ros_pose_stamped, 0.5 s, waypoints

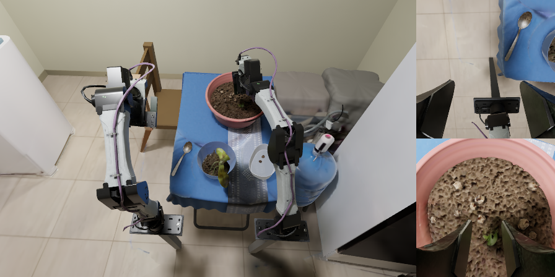R 598 -79 186, 78 24 -58, 30 -95 1, 39. L 279 291 317, 48 -2 -88, -3 -100 1, 87. Camera -176 32 988, 52 3 -86, 4 -100 0
right_pose: {position: {x: 0.5979, y: -0.0790, z: 0.1862}, orientation: {x: -0.878, y: -0.138, z: -0.454, w: 0.064}}
right_gripper: {position: 0.0386}
left_pose: {position: {x: 0.2792, y: 0.2911, z: 0.3172}, orientation: {x: 0.969, y: -0.012, z: 0.248, w: 0.007}}
left_gripper: {position: 0.0870}

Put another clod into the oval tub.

right_pose: {position: {x: 0.6107, y: -0.0643, z: 0.1146}, orientation: {x: -0.898, y: -0.132, z: -0.415, w: 0.060}}
right_gripper: {position: 0.0398}
left_pose: {position: {x: 0.2790, y: 0.2909, z: 0.3173}, orientation: {x: 0.969, y: -0.012, z: 0.248, w: 0.007}}
